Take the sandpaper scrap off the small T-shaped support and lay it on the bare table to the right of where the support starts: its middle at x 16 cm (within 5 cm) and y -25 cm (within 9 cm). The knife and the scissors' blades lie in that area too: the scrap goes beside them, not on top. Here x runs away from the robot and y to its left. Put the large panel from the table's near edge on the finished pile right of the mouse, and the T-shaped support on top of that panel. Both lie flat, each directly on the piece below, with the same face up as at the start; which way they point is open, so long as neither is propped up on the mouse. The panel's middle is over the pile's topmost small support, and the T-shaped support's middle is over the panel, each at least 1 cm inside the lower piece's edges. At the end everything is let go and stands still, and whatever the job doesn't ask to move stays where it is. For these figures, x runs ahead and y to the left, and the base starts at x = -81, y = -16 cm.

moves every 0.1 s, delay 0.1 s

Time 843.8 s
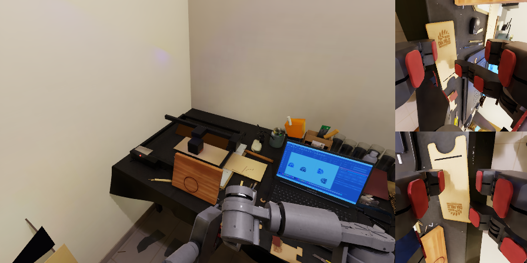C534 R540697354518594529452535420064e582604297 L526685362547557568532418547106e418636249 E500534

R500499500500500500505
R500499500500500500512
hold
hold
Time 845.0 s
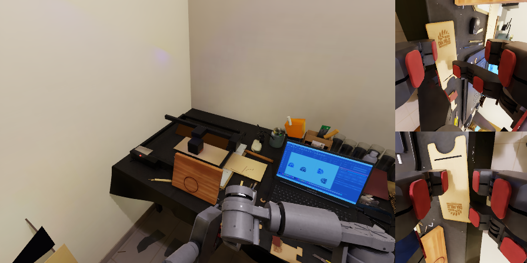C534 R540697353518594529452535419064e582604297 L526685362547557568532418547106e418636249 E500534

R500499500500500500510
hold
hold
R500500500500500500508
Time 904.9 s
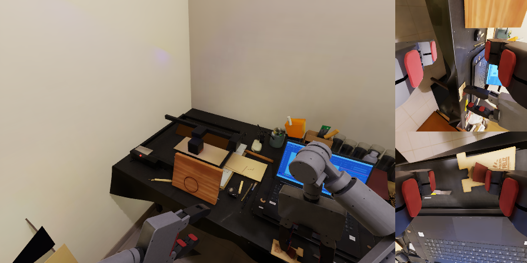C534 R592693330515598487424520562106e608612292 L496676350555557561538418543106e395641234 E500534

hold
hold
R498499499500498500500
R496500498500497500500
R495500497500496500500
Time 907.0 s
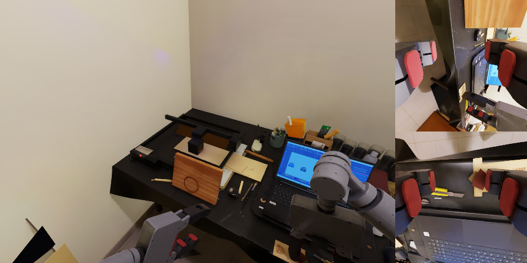C534 R599693322516598490419519555106e620613287 L496676350555557561538418543106e395641234 E500534

R503500498e511494500
R504500497
R504500498
R504500498
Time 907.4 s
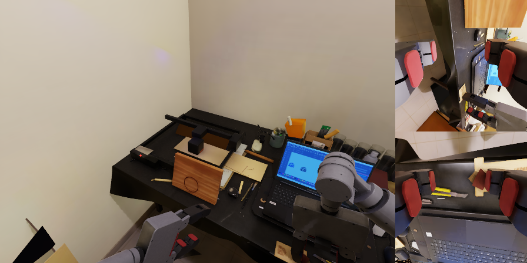C534 R600692321516598489419519555106e622612287 L496676350555557561538418543106e395641234 E500534

R504500497
R503500497
R502500498e510494500
R503500498e511493500
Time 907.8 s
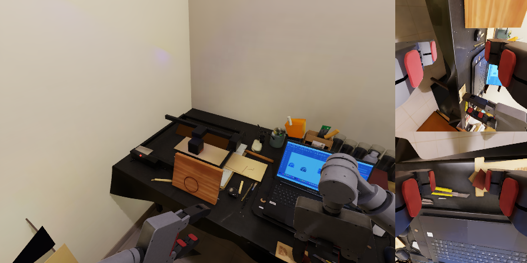C534 R601693320516598489419519555106e624612286 L496676350555557561538418543106e395641234 E500534

R504499497
R504499497
R503500498
R503500498
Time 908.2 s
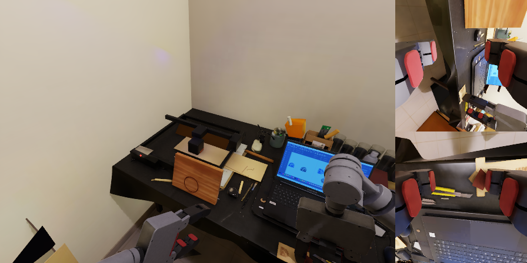C534 R603692320516598489419519555106e627610286 L496676350555557561538418543106e395641234 E500534

R504500497
R502500498e507496499
Re506495500
hold
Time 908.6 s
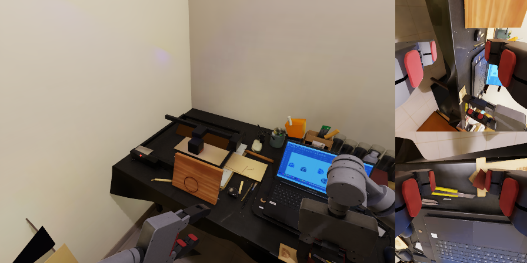C534 R604692319516598489419519555106e628610285 L496676350555557561538418543106e395641234 E500534

hold
hold
R499498500500502500500
R499496501500503500500
R499498501500504500500
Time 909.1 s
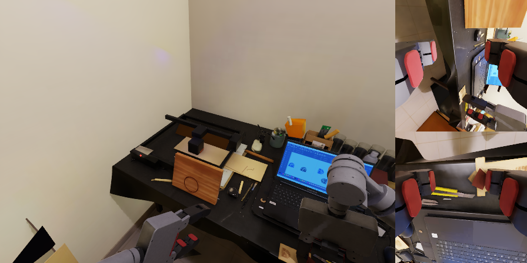C534 R604692319516598489420520557106e628609286 L496676350555557561538418543106e395641234 E500534

R498500500500505500500
R498500500500505500500
R499500501500505500500e503495502
R499499501500505500500e504494503
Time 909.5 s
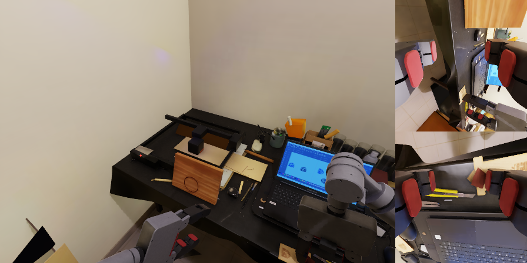C534 R603692319515598488424519563106e628609286 L496676350555557561538418543106e395641234 E500534

R498499501500505500500
R498500501500505500500
R498500501500505500500
R499500501500505500500
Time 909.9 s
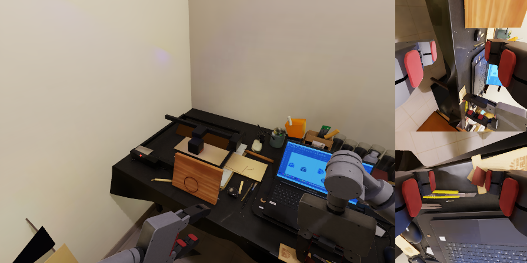C534 R603692319515598486429520568106e628608287 L496676350555557561538418543106e395641234 E500534

R498500501500505500500
R498500501500505500500
R498500500500505500500
R499502500500504500500
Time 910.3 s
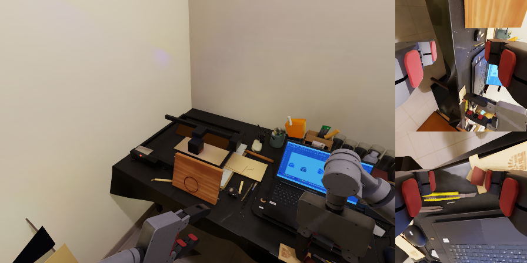C534 R602692319514598485435520573106e628608288 L496676350555557561538418543106e395641234 E500534

R500504500500503500500e504498499
R502503499e507497498
R504501497
R505500497
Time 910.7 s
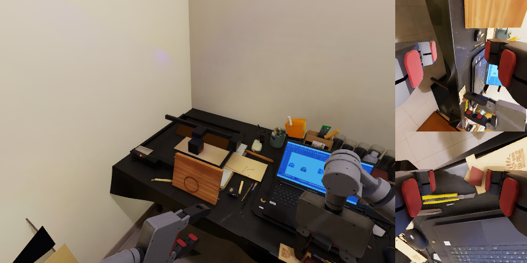C534 R602693320513598486437519575106e628608287 L496676350555557561538418543106e395641234 E500534

R503500499
R503500499
R503500498
R504500497
